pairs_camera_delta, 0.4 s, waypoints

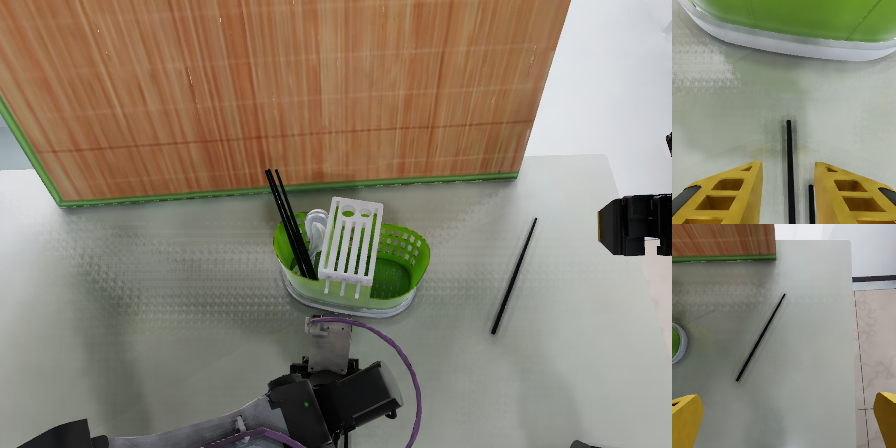R 369 -3 593, 0 -5 100, 100 -4 0, 93. L -4 212 777, 10 -12 99, 100 3 -9, 25. Camera 849, -1 -44 -90

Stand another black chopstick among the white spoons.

R: position x=+0 y=+0 z=+0 | L: position x=+4 y=+3 z=+2 rotation rx=-2.7 ry=-3.2 rz=-0.2 grip=+1
